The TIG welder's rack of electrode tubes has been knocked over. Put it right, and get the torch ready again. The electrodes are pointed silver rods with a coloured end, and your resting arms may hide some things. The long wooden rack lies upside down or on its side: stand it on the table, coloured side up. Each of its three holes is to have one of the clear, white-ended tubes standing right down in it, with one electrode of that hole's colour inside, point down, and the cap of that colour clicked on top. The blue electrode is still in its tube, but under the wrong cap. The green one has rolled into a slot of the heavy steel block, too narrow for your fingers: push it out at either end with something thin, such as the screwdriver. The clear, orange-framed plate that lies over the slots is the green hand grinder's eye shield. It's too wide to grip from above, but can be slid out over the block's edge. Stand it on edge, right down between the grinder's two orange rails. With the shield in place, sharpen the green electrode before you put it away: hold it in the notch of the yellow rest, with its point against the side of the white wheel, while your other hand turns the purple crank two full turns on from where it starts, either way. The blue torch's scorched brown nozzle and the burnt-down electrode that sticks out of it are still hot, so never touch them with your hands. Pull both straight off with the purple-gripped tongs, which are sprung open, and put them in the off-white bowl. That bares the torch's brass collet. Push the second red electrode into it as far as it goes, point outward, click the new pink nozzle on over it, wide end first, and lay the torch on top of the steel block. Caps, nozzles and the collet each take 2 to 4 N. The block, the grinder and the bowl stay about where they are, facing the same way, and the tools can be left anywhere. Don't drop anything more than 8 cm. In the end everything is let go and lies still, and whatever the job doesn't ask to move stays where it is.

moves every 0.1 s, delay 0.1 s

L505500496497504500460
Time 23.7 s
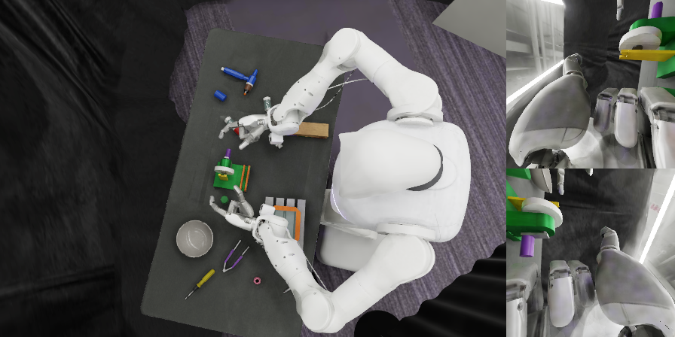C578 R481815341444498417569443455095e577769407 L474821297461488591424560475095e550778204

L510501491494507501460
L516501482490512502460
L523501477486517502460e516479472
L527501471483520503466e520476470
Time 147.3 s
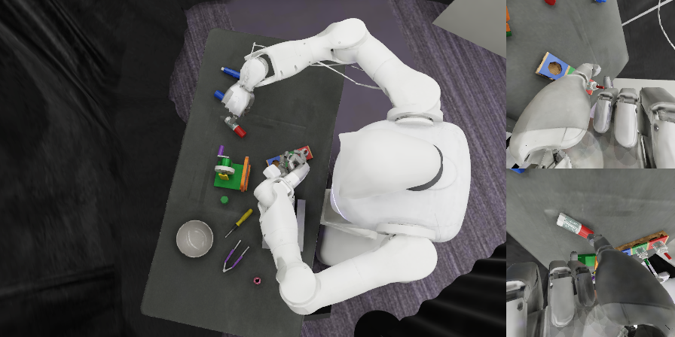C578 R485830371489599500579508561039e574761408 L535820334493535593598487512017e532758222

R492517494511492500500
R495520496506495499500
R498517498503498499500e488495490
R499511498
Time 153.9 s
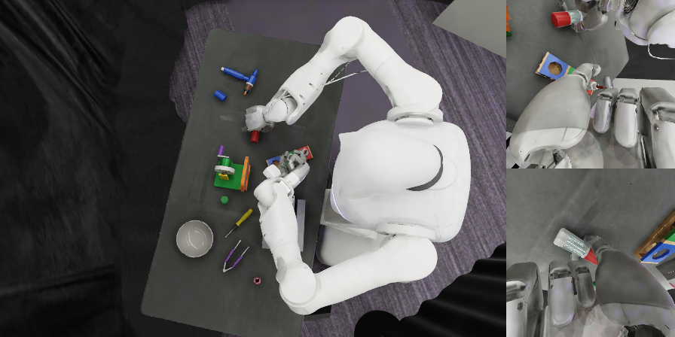C578 R503850365504599515598499481028e576759410 L535820334493535593598487512017e532758222

R500500500500500500511
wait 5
R500499500
hold
R501499500
hold
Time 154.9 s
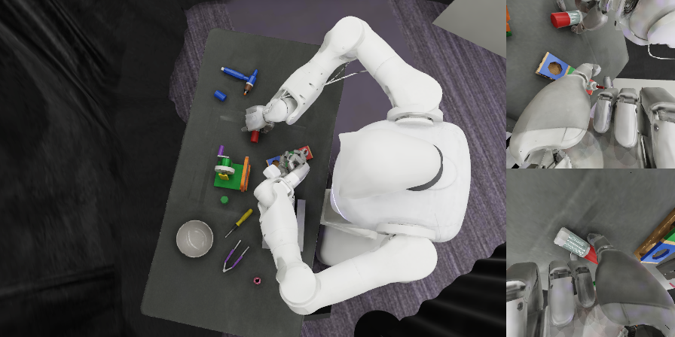C578 R503850364504599514598499481041e576758410 L535820334493535593598487512017e532758222

hold
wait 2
R500491500
R500482500
R499476501499500500500
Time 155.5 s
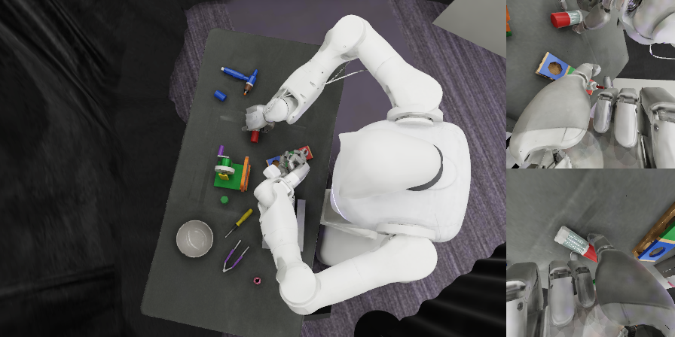C578 R503848364504599515598499481041e577757411 L535820334493535593598487512017e532758222

R500474500497500501500
R500484500491500502500
R500496501486500502500
R500501501481500503500
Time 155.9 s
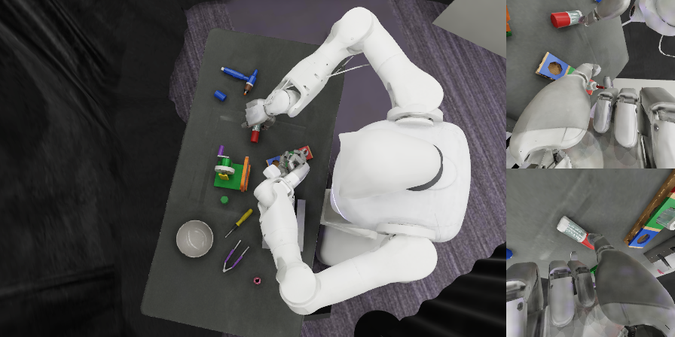C578 R503839364502600505598499482041e581754414 L535820334493535593598487512017e532758222

R500502501477500503500
R500503502481501503500
R500502501484501503500
R501501500489500502500
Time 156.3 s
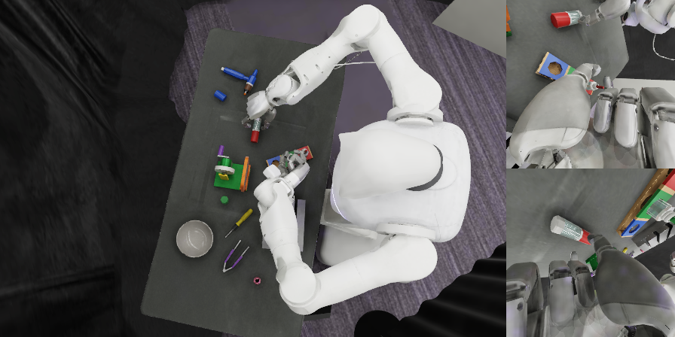C578 R503839364497597474598498482041e587755417 L535820334493535593598487512017e532758222

R500501501493500501500
R500501500496500500500e504506500
Re503505500
hold
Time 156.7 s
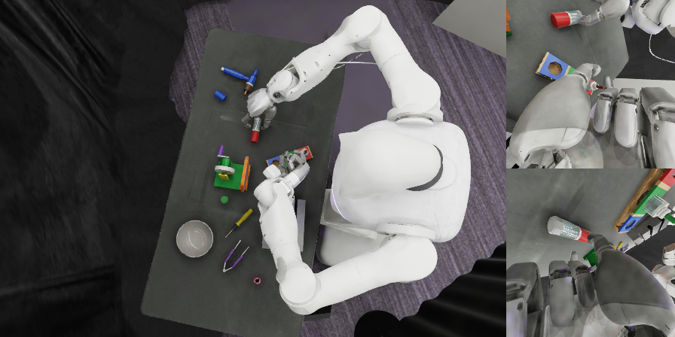C578 R503840364496594466598498482041e589757417 L535820334493535593598487512017e532758222

hold
hold
R500507500
R500514500
R500519499
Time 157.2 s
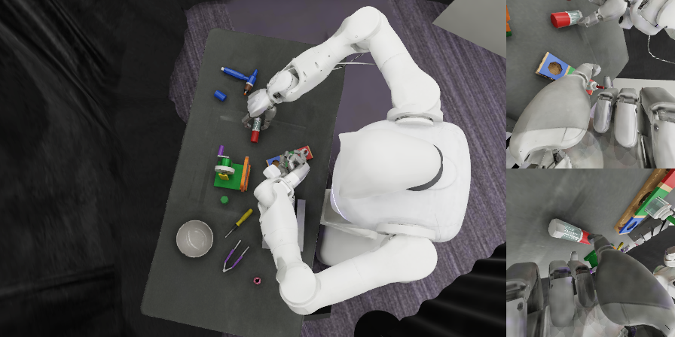C578 R503842364496594466598497482041e589758417 L535820334493535593598487512017e532758222

R500521499
R500516499
R500511499
R500506499
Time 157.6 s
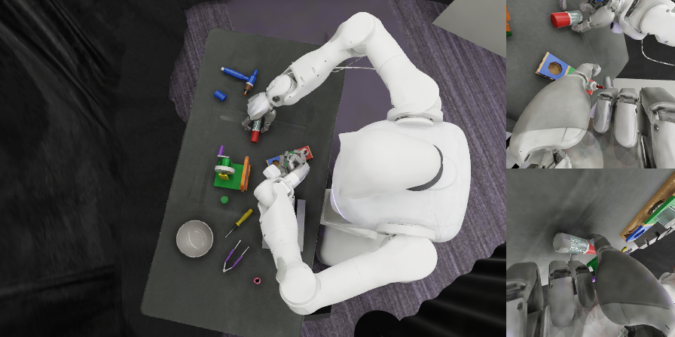C578 R503849364496594466598497482041e586761415 L535820334493535593598487512017e532758222

hold
hold
hold
R500500500500500500492
R500500500500500500492
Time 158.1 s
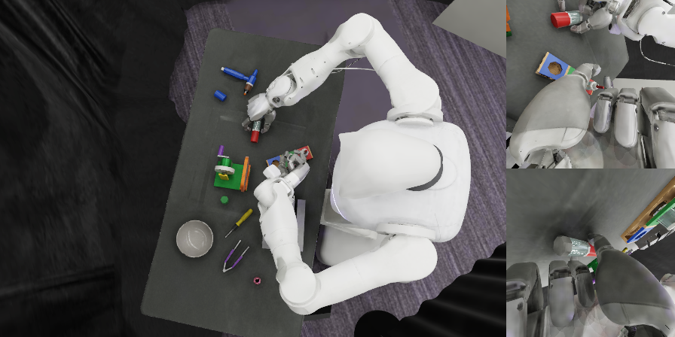C578 R503850364496594466598497482040e586762415 L535820334493535593598487512017e532758222

R500500500500500500484
R500500500500500500484
R500500500500500500485
R500500500500500500492
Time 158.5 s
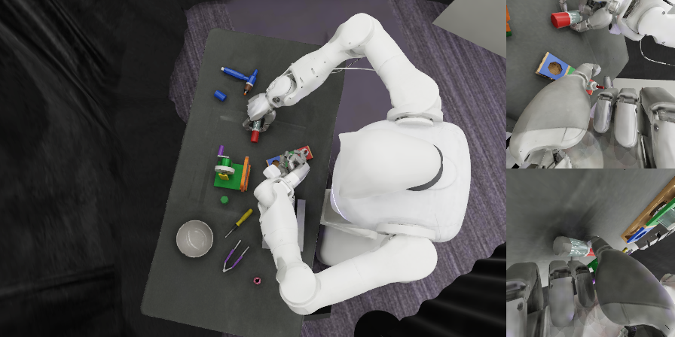C578 R503850364496594466598497482026e586762415 L535820334493535593598487512017e532758222

R500500500500500500492
R500500500500500500492
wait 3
R500492500
R500484500
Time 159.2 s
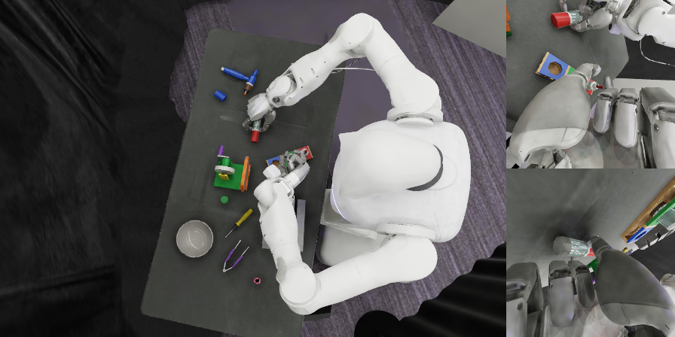C578 R503849364496594466598497482026e586761415 L535820334493535593598487512017e532758222

R499481501500502501490
R500481501500504500490
R501486501500509500490
R501490500500514500490
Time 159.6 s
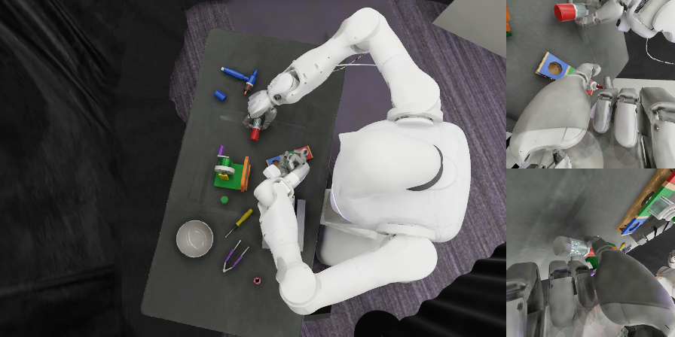C578 R503842364494594466597498477026e589758417 L535820334493535593598487512017e532758222

R501492500500513500490
R500493500500511500490
R500503500500508500490
R500513500500504500490
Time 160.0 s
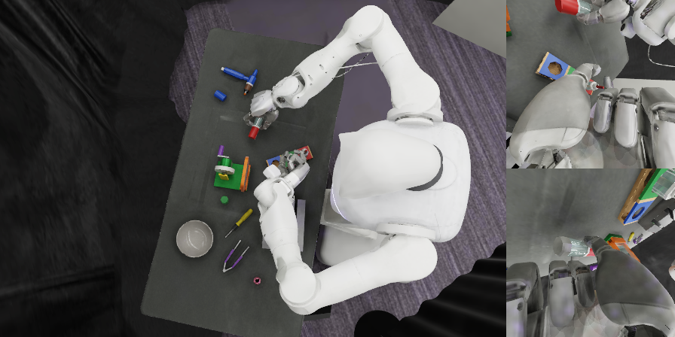C578 R503839364488594468592498460026e591758418 L535820334493535593598487512017e532758222

R501514500
R500511500
R500506499
hold
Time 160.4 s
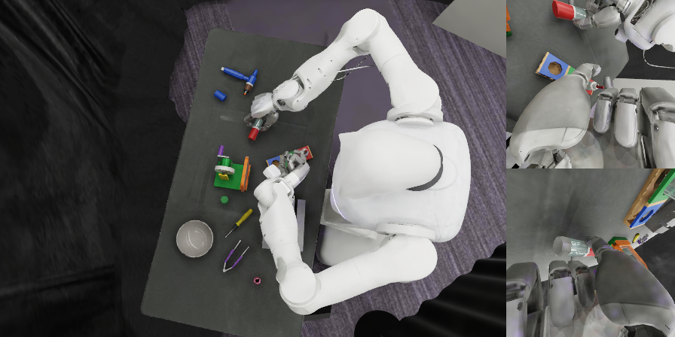C578 R503844364488594468591498458026e590760417 L535820334493535593598487512018e532758222

hold
hold
R499506500499500501490
R499513500
R500513500
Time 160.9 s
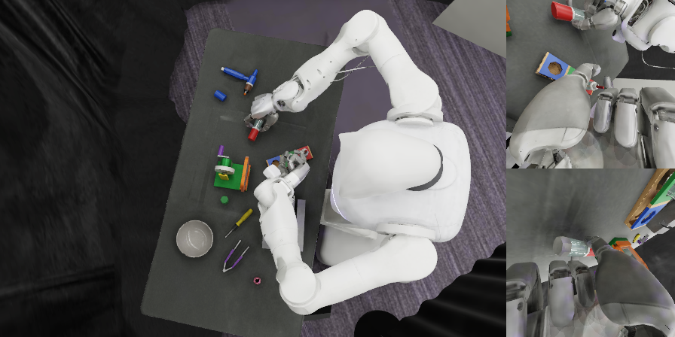C578 R503846364487594467591498458026e589760416 L535820334493535593598487512018e532758222

R500510500
R500505500
hold
hold
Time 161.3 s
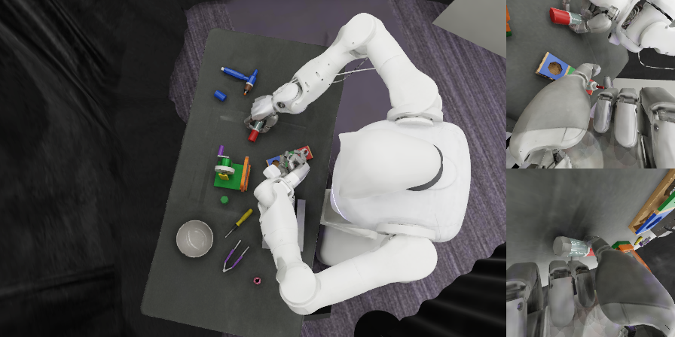C578 R503850364487594467591498458026e588762415 L535820334493535593598487512018e532758222

hold
R500500500499500500522
R500500500499500500522
R500500500500500500511
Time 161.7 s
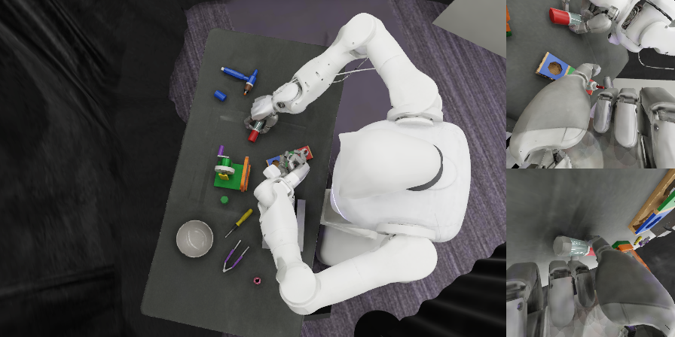C578 R503850364487593467591498458035e588762415 L535820334493535593598487512018e532758222

hold
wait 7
R500494500
R500488500
R500482500
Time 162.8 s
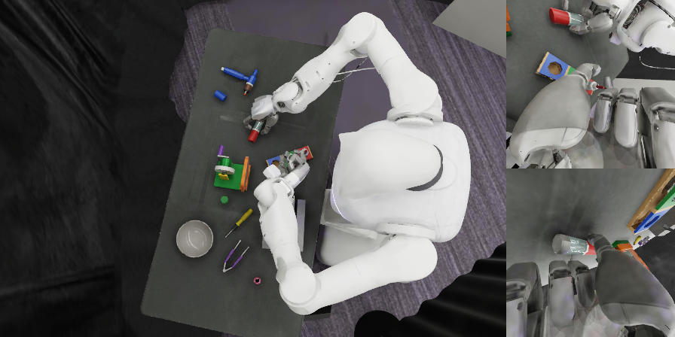C578 R503849364487593467591498458041e588762415 L535820334493535593598487512018e532758222

R500478500
R499482501
R500486501
R500494501
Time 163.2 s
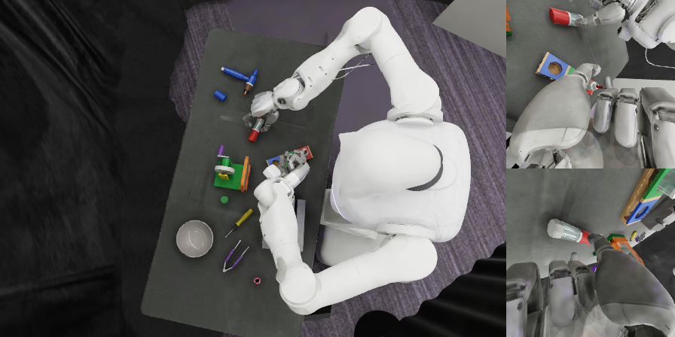C578 R503841364487593467591498458041e591758417 L535820334493535593598487512018e532758222

R499500501501500499500
hold
hold
hold
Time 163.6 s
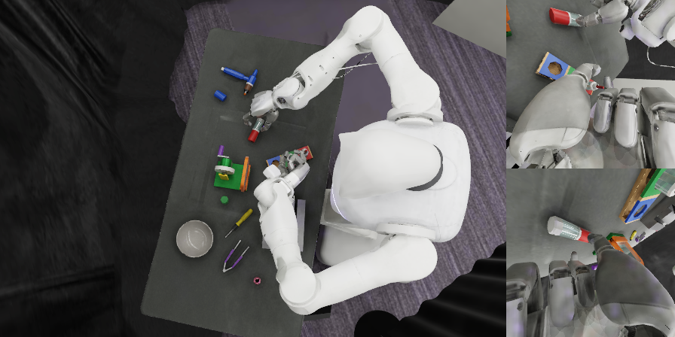C578 R503839364488594468591497458041e591758417 L535820334493535593598487512018e532758222

hold
R500507500
R501514500
R501519499
R500522499
R500517499
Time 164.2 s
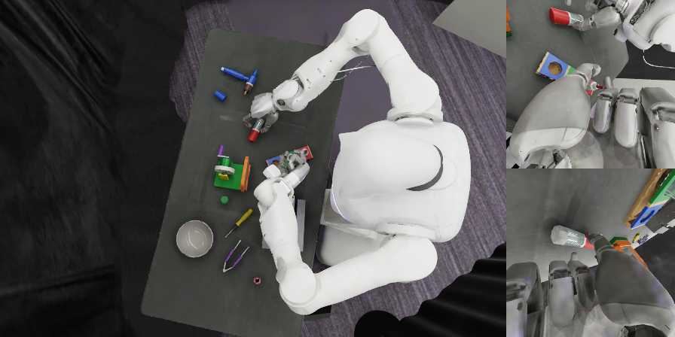C578 R503846364488594468591497458041e589760416 L535820334493535593598487512018e532758222

R500511499
R500505499
hold
hold
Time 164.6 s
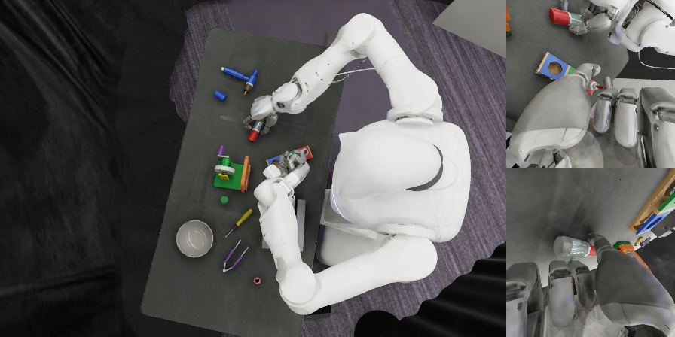C578 R503850364488594468591497458041e588762415 L535820334493535593598487512018e532758222

hold
R500500500500500501492
R500500500500500500492
R500500500500500500484
R500500500500500500484
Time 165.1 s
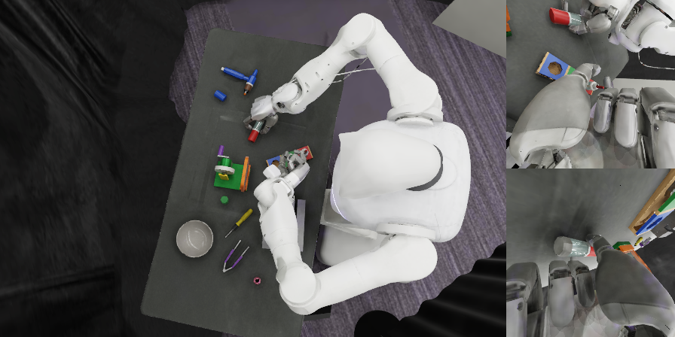C578 R503850364487594468591498458031e588763415 L535820334493535593598487512018e532758222

R500500500500500500485
R500500500500500500486
R500500500500500500492
R500500500500500500492
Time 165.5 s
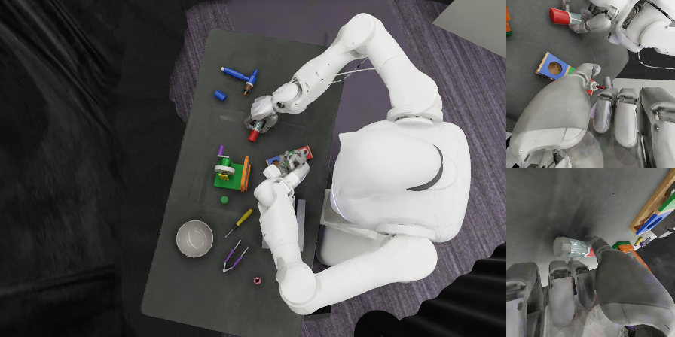C578 R503850364487594468591498458026e588762415 L535820334493535593598487512018e532758222

R500500500500500500492
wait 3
R500492500
R500485500
R500479501
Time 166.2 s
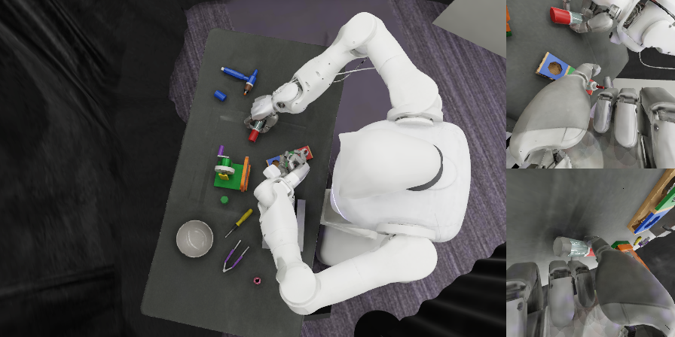C578 R503849364488594468591498458026e588762415 L535820334493535593598487512018e532758222

R500476500
R499482501
R500489501
R500502500
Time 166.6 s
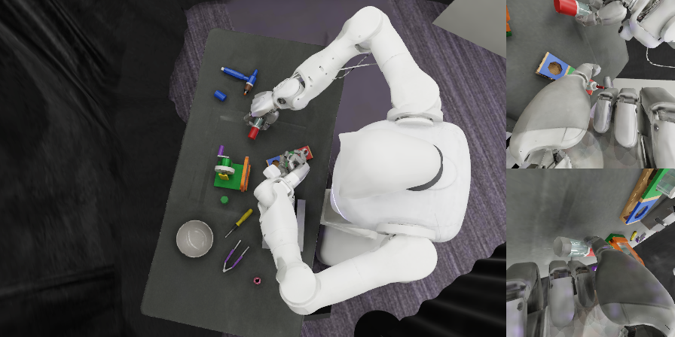C578 R503840364487594468591498458026e591758417 L535820334493535593598487512018e532758222

R500512500
R501513500
R500511500
R500506499
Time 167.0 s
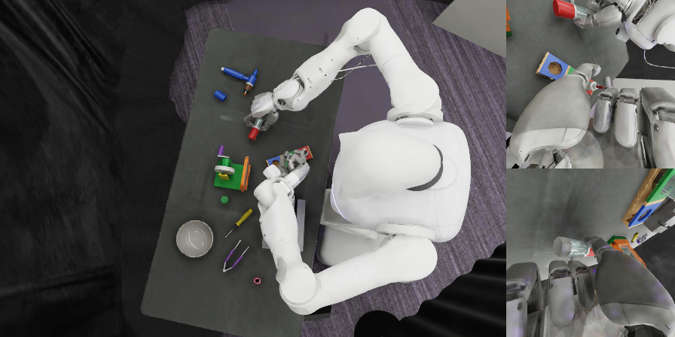C578 R503844364487594468591498458026e590759417 L535820334493535593598487512018e532758222

hold
hold
hold
R499507500
R499513500499500501490
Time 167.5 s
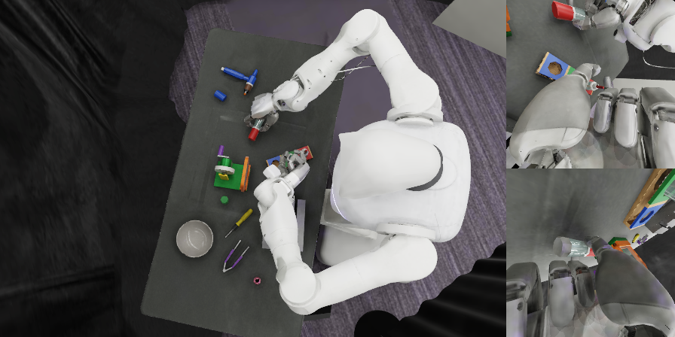C578 R503845364487594468591498458026e589760416 L535820334493535593598487512018e532758222

R500513500
R500511500
R500505500
hold
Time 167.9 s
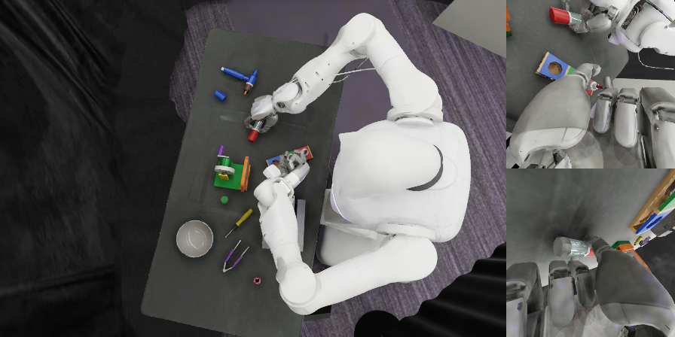C578 R502850364487593467591498458026e588763415 L535820334493535593598487512018e532758222

hold
hold
R500500500500500500522
R500500500500500500522
R500500500500500500511
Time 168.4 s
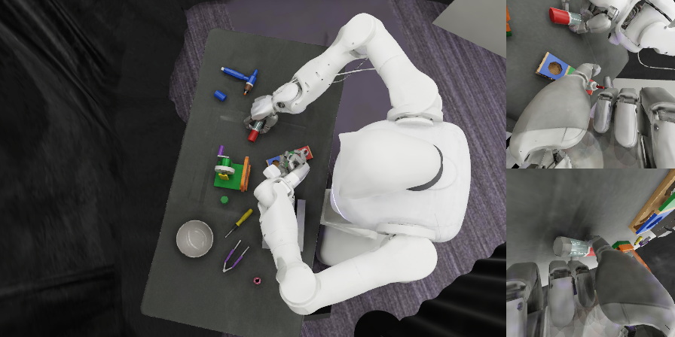C578 R502850364487593467591498458035e588763415 L535820334493535593598487512018e532758222

hold
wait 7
R500494500
R500488500
R500481500
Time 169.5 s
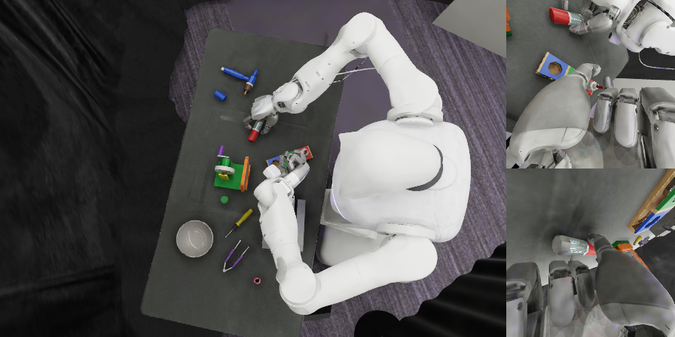C578 R503848364487593467591498458041e589762416 L535820334493535593598487512018e532758222

R500478500
R499482501
R500486501
R500494501
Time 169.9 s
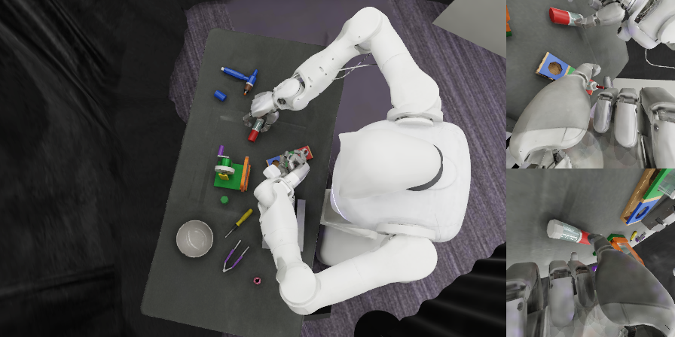C578 R503840364487593467591498458041e591758417 L535820334493535593598487512018e532758222

R499500501501500499500
hold
hold
hold
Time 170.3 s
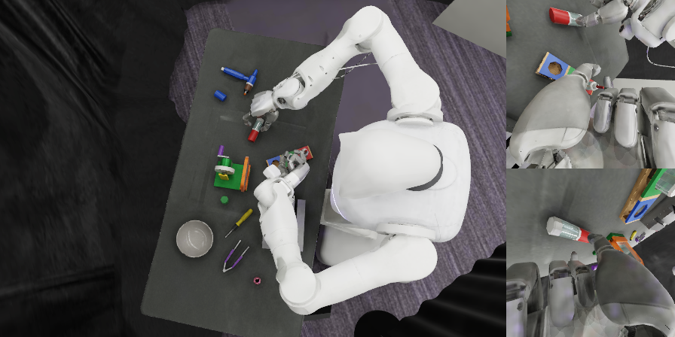C578 R502840364487594468591498458041e591758417 L535820334493535593598487512018e532758222

hold
R500507500
R500514500
R501519500
R500521500500499500500
R500517499
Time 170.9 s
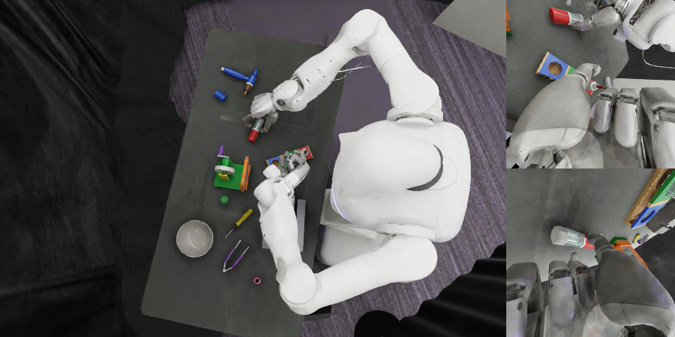C578 R502846364487594468591498458041e589760416 L535820334493535593598487512018e532758222

R500511499
R500505499
hold
hold
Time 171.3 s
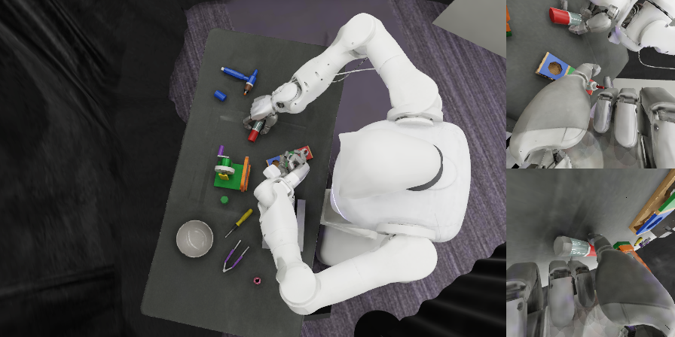C578 R502850364488594468591498459041e588762415 L535820334493535593598487512018e532758222

hold
R500500500500500500492
R500500500500500500492
R500500500500500500484
R500500500500500500484
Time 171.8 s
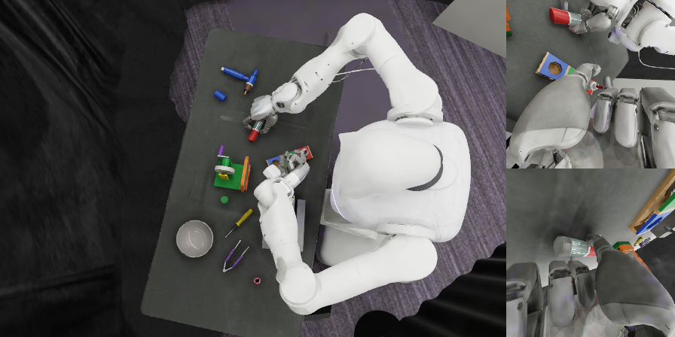C578 R502850364488594468591498459031e588762415 L535820334493535593598487512018e532758222

R500500500500500500485
R500500500500500500486
R501500500500500500492
R501500500500500500492
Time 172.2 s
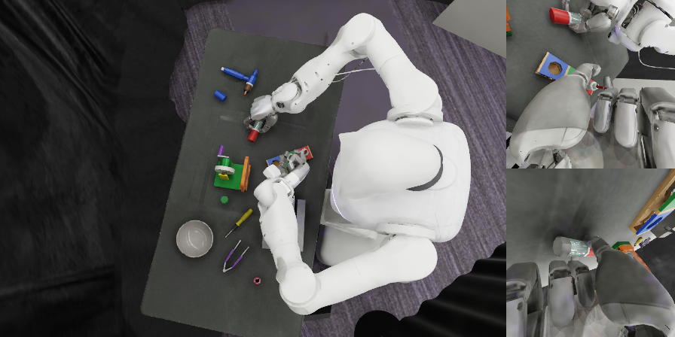C578 R502850364488594468591498459026e588762415 L535820334493535593598487512018e532758222

R500500500500500500492
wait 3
R500492500
R500484500
R499479501
